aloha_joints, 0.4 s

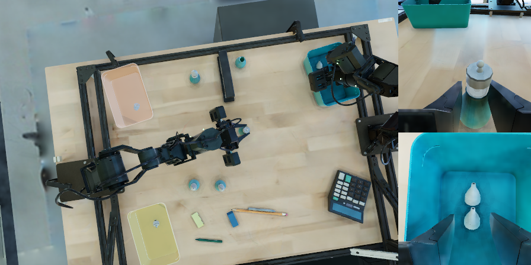R joints -51 77 34 -26 11 25, 229 -322 53, 39 7 -92, 18 -98 0, 33. L joints 11 116 42 52 1 2, 77 -19 61, 14 -92 -38, -99 -14 -2, 22. Camera 34 131 1009, 6 -1 -100, -15 -99 0
[0.188, 2.027, 0.733, 0.911, 0.019, 0.039, 0.28, -0.891, 1.338, 0.601, -0.456, 0.186, 0.434, 0.42]

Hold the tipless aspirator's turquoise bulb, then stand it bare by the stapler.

[0.188, 2.027, 0.733, 0.911, 0.019, 0.039, 0.09, -0.783, 1.125, 0.467, -0.357, 0.337, 0.483, 0.42]
